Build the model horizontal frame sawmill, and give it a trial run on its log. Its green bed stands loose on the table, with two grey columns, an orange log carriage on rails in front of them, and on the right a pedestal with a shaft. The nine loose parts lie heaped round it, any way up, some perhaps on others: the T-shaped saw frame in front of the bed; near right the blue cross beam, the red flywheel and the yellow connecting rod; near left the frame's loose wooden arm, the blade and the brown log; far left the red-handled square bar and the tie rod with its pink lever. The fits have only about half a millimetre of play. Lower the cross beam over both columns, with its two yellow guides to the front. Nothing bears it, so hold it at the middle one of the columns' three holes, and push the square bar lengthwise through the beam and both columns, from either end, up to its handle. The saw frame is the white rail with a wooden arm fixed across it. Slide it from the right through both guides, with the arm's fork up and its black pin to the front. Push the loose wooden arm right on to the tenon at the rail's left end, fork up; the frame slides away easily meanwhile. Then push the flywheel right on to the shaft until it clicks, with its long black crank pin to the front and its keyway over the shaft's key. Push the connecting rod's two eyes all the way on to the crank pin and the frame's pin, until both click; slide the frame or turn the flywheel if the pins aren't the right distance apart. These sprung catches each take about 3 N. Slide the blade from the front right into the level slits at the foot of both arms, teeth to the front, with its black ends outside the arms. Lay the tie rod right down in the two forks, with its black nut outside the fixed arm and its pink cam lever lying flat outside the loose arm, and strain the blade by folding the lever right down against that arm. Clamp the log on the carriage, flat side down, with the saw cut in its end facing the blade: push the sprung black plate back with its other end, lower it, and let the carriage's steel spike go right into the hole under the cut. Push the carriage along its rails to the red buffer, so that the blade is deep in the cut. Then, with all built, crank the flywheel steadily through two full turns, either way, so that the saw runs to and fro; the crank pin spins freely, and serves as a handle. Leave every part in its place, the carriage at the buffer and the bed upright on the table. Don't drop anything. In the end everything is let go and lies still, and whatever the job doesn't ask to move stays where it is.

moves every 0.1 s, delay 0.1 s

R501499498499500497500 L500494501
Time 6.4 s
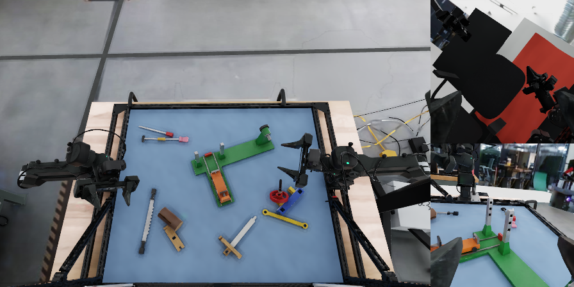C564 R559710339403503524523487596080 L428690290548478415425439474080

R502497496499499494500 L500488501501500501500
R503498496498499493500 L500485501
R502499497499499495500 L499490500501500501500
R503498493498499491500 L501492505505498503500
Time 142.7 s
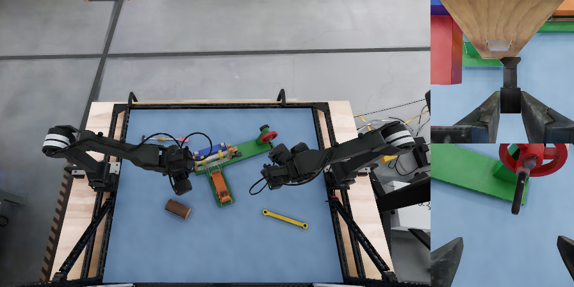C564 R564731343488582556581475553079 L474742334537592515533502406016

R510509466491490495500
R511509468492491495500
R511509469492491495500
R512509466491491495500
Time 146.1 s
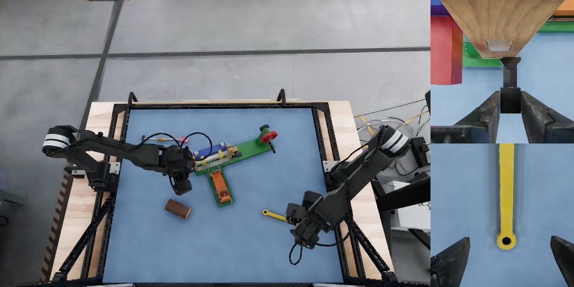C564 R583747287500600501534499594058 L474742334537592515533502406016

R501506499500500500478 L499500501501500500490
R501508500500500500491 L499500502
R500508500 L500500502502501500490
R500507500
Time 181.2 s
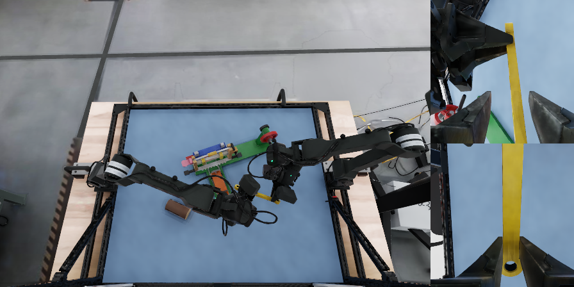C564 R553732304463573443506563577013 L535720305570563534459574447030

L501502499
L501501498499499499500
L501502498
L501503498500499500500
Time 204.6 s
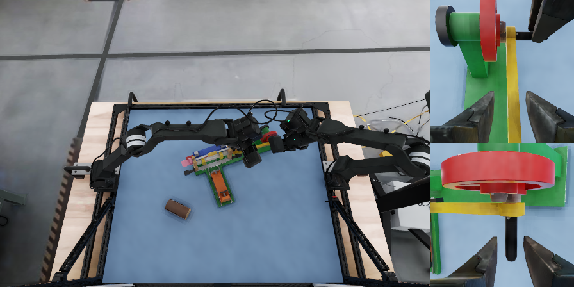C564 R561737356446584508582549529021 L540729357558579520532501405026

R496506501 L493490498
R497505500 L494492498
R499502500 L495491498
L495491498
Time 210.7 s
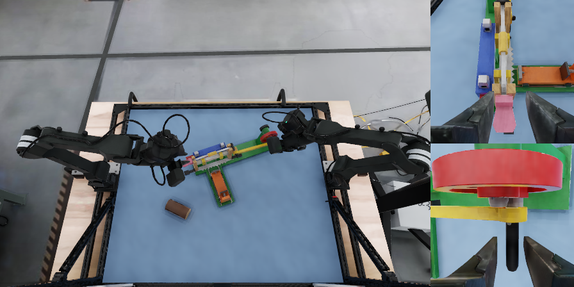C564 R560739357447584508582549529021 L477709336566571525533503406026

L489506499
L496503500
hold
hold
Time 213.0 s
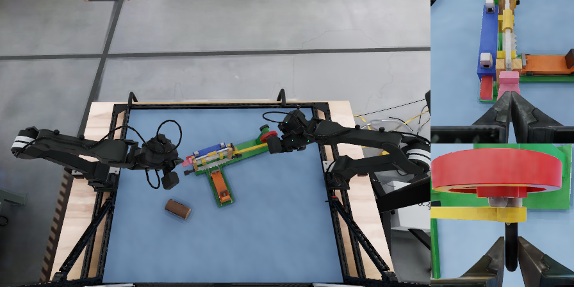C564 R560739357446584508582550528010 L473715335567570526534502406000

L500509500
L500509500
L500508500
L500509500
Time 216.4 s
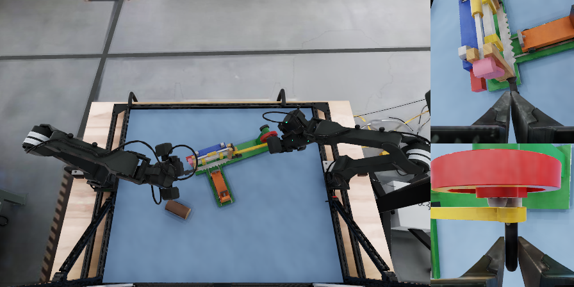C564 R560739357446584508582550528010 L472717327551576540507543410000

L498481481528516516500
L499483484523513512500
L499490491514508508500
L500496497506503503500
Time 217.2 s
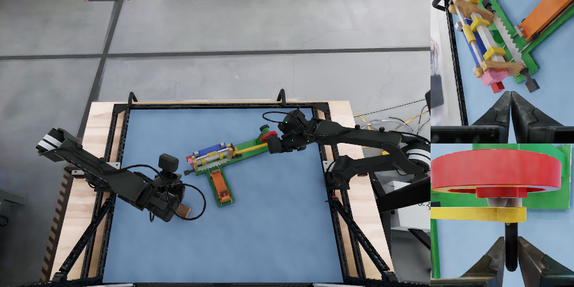C564 R560739357446584508582550528010 L472710321547569554480568430000

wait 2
L501500500500501501500
L505501499502502504500
L512501500505504507500
L518502501508506511500
L523504502510508514500
L527507503511509517500
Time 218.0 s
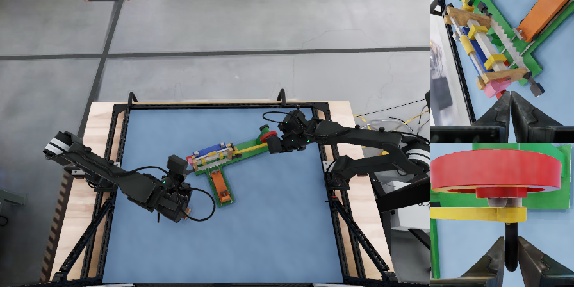C564 R560739357446584508582550528010 L478711321543570557468571437000

L531511505511511519500
L533515507511512521500
L534518508511512522500
L533522511511512523500
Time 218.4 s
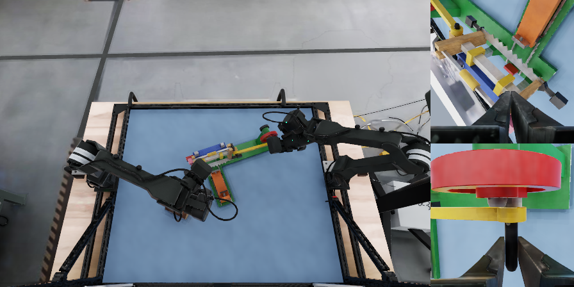C564 R560739357446584508582550528010 L492718324531572562437564456000

L531525512509512523500
L529527515508512523500
L526528515507511522500
L521527515505510521500
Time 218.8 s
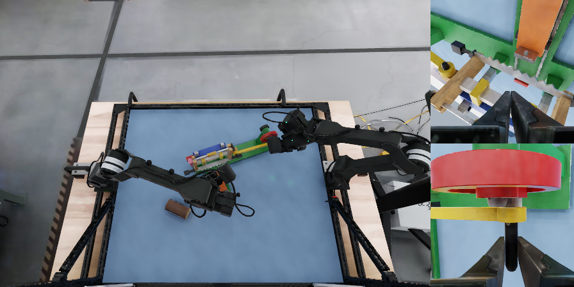C564 R560739357446584508582550528010 L502727329519573566416547473000

L517525514504509518500
L514521512503508515500
L510517509502506511500
L505509506501504506500
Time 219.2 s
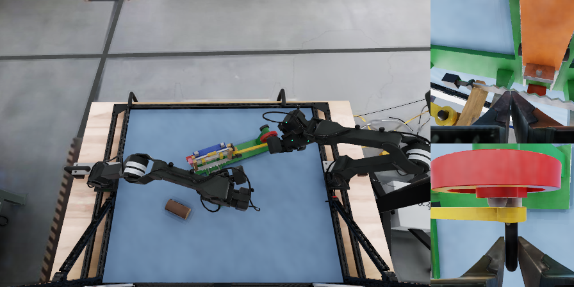C564 R560739357446584508582550528010 L509737334510573567405527485000

L502504503
hold
hold
hold
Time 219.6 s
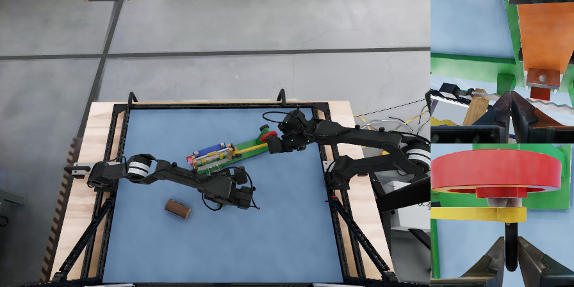C564 R560739357446584508582550528010 L509739335509573567403523488000

hold
L499501503
L498504506
L497506510
L497508511
L498505507
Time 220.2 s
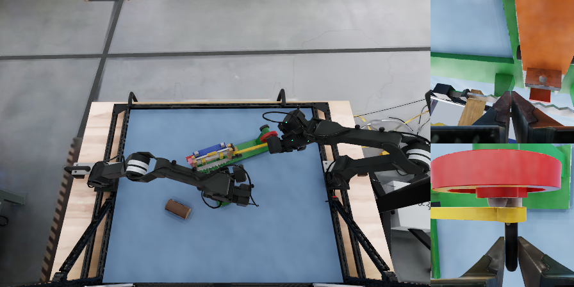C564 R560739357446584508582550528010 L508741338509574567404523487000

L498503504
L498501506
L499501505501500500500
L499500504
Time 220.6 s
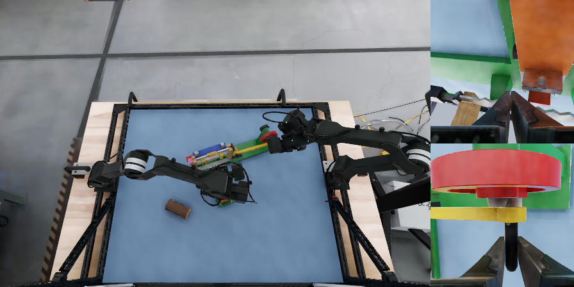C564 R560739357446584508582550528010 L507742341509573567403523487000

L499500504
L498500504
L499500503
hold
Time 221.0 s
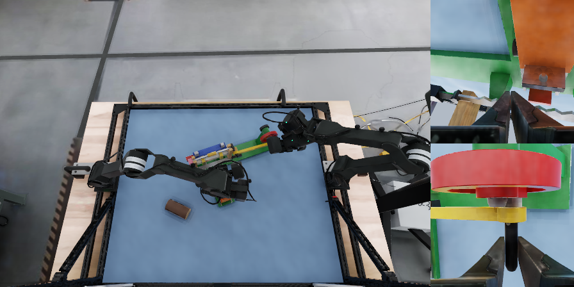C564 R560739357446584508582550528010 L507742341509573567404523488000

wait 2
L500500500
L501500499
L502499496
L501499495
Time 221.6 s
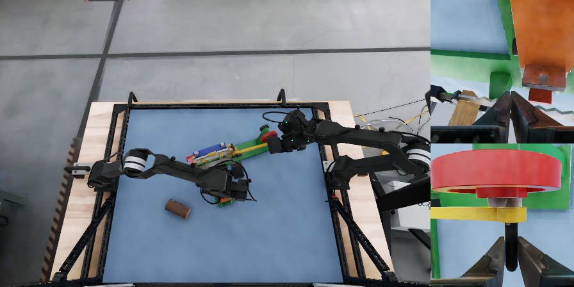C564 R560739357446584508582550528010 L507742341509573568403523488000

L503496491
L504494489
L504495490
L503495491
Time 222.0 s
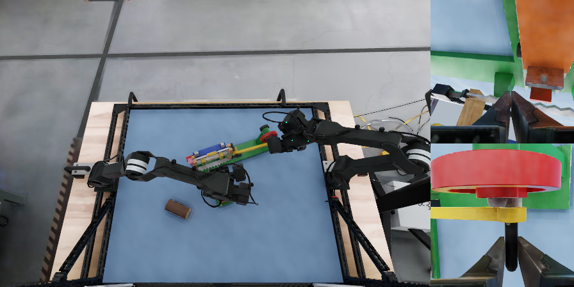C564 R560739357446584508582550528010 L508740338509573568403523488000

L504493489
L503494491
L501498496
hold
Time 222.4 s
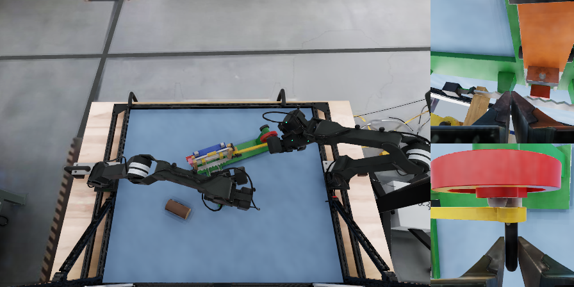C564 R560739357446584508582550528010 L509738335509573568403523488000

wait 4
L499500498499499499500
L496501494497497498500
L493503487495495496500
L490503480493492495500
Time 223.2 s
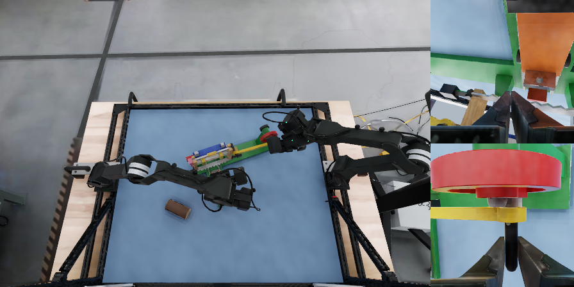C564 R560739357446584508582550528010 L508739333508575566405525483000

L486503474490490494500
L482503470489487493500
L478504467488485493500
L476503466488483493500
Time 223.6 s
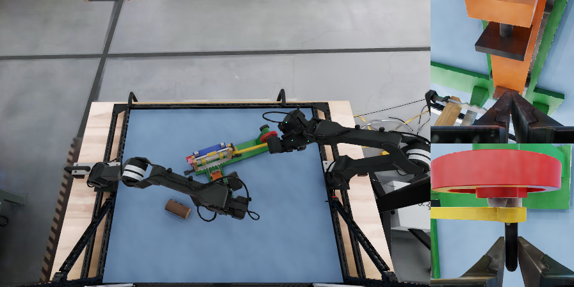C564 R560739357446584508582550528010 L502740321505583556412531463000

L473503465487481494500
L471502464488480496500
L469501465489479497500
L469500468490480498500
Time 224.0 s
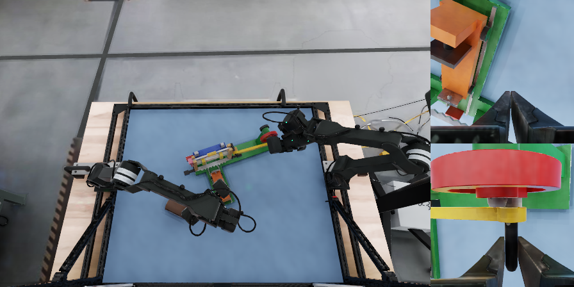C564 R560739357446584508582550528010 L492741308499590545426529439000

L470499471491480499500
L472498474493481500500
L474497478495484500500
L478498482496487501500
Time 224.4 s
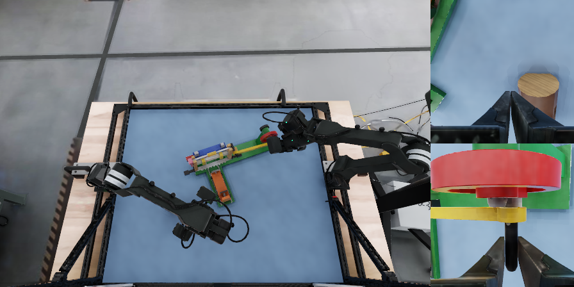C564 R560739357446584508582550528010 L481740297490594533446523419000

L484499487497490501500
L490499493498494501500
L496499497
hold
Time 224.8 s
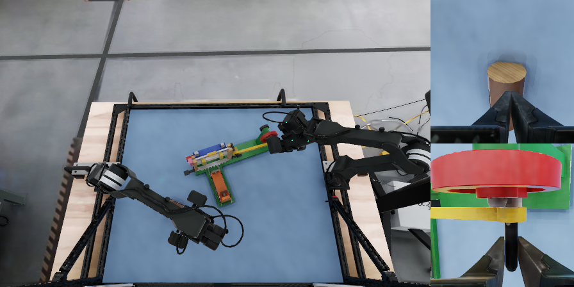C564 R560739357446584508582550528010 L475740292485595529457520412000

hold
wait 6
L500503501500500500540
L499505502500500500540
L499507503500500499540
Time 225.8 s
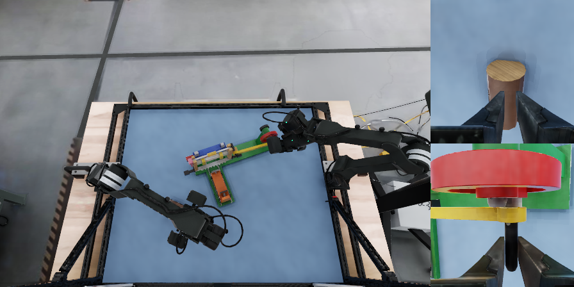C564 R560739357446584508582550528010 L475740293485594529456520412028

L499508503500500499529
L498509503500500500516
L498508503500500500507
L499508503
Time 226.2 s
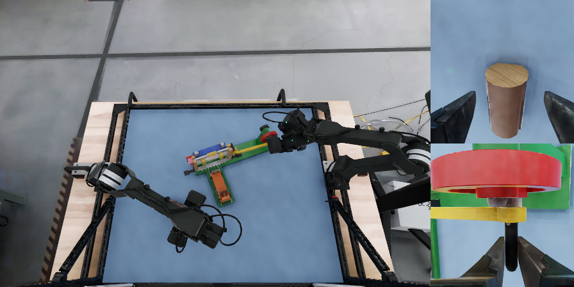C564 R560739357446584508582550528010 L474744294485595529456520412057

L500508503
L500506502
L499506502
L499506502
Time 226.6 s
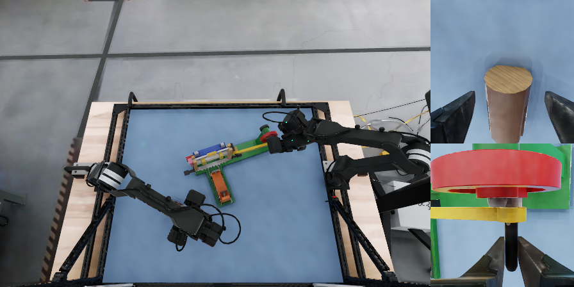C564 R560739357446584508582550528010 L474746295485595529456520412057

L499505502
L500504502
L500504501
L500505501
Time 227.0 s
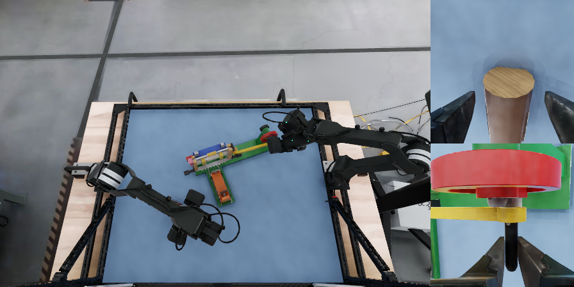C564 R560739357446584508582550528010 L473748296485595529456520412057

L500504501
L500503501
L500503501
L500503502
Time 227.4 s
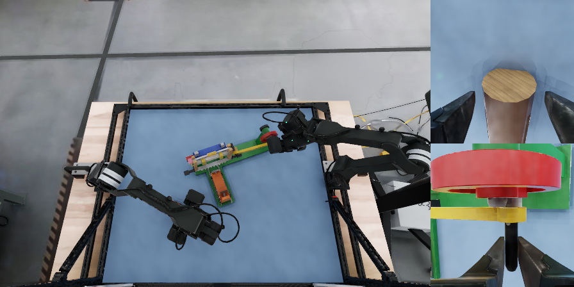C564 R560739357446584508582550528010 L473750296485595529456520412057

L500503501
L500503501
L500503501
L500503500
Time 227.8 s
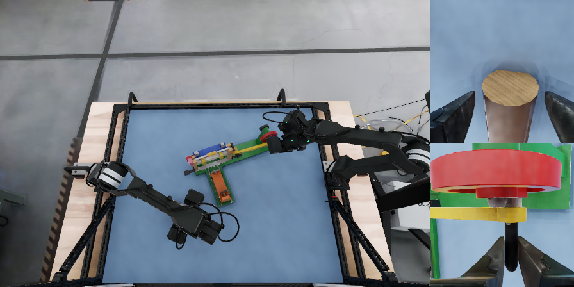C564 R560739357446584508582550528010 L473751296485595529456520412057

L499503501
L500503501
L500503501
L500502500
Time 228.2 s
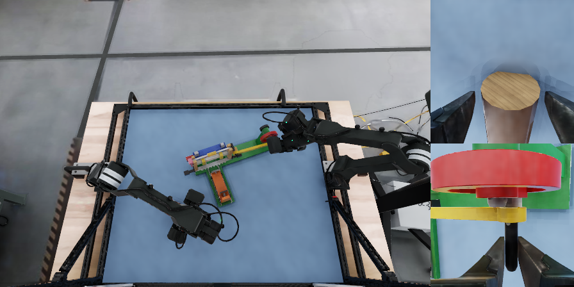C564 R560739357446584508582550528010 L473752297485595529456520412057

L500503501
L500503501
hold
hold
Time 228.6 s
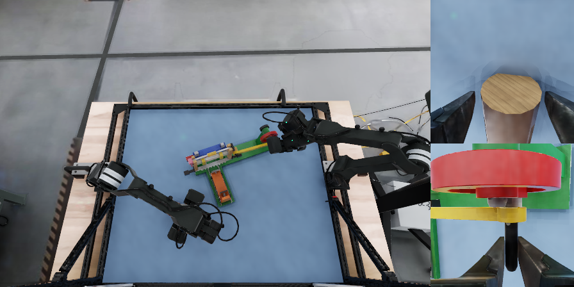C564 R560739357446584508582550528010 L473753297485595529456520412057

hold
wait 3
L499500500500500500460
L500500500500500500460
L500500500500500500460
